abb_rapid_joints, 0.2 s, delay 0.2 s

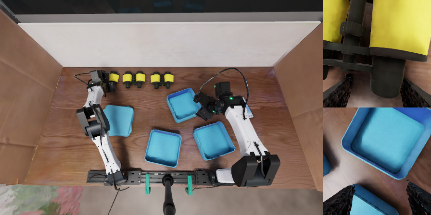R joints 3 94 78 -58 -19 -48, 352 -179 165, 24 33 -91, 80 -60 -1, 65. L joints 16 142 114 -30 7 11, 579 407 20, 52 5 -85, 6 -100 -2, 56. Camera 65 28 898, 38 1 -93, 0 -100 -1
T_ROB_R: MoveAbsJ [3.0,93.8,78.0,-57.9,-19.4,-47.6], vmax, fine, tool0;
T_ROB_R: g_MoveTo 65.1;
T_ROB_L: MoveAbsJ [15.7,142.5,113.7,-30.5,7.2,11.3], vmax, fine, tool0;
T_ROB_L: g_MoveTo 55.9;

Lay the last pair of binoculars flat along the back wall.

T_ROB_R: g_MoveTo 65.7;
T_ROB_L: MoveAbsJ [15.2,133.2,108.5,-30.3,9.4,11.4], vmax, fine, tool0;
T_ROB_L: g_MoveTo 55.7;
